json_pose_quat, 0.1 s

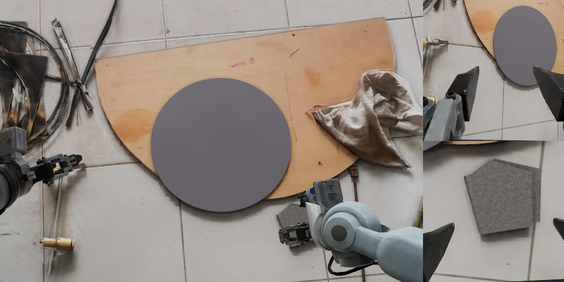R 334 -149 46, 16 9 -98, 14 -99 -7, 101. L 430 302 328, 43 -36 -83, 7 -90 43, 55. Camera 134 63 1331, 31 -2 -95, -5 -100 0
{"right": {"position": [0.334, -0.149, 0.046], "rotation": [0.040, -0.994, -0.067, -0.081], "gripper": 0.101}, "left": {"position": [0.430, 0.302, 0.328], "rotation": [0.207, 0.952, 0.085, 0.209], "gripper": 0.055}}

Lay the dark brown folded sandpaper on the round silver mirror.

{"right": {"position": [0.336, -0.149, 0.040], "rotation": [0.009, -0.992, -0.103, -0.069]}, "left": {"rotation": [0.207, 0.952, 0.084, 0.208]}}
